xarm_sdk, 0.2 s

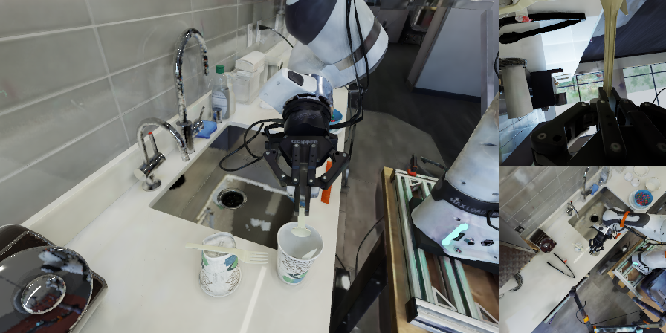R 336 315 253, -21 89 -41, -97 -16 16, 10. Camera 326 568 500, 27 -75 -61, -93 -38 5
arm.set_servo_cartesian([335.7, 315.4, 253.0, 158.3, 63.8, -100.5])
arm.set_gripper_position(96)

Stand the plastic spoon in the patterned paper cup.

arm.set_servo_cartesian([337.9, 307.3, 205.0, 158.9, 64.0, -101.2])
arm.set_gripper_position(0)
